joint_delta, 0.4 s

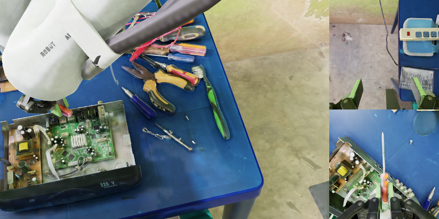R joints 51 29 5 -113 -5 141 18, 345 38 75, 2 0 -100, 67 -74 1, 14. L joints 5 -62 7 -160 1 125 9, 350 530 400, 47 -2 -88, 0 -100 3, 87. Camera -109 -53 709, 52 -14 -85, -27 -96 -1

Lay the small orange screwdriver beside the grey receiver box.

R465578542634470431285486
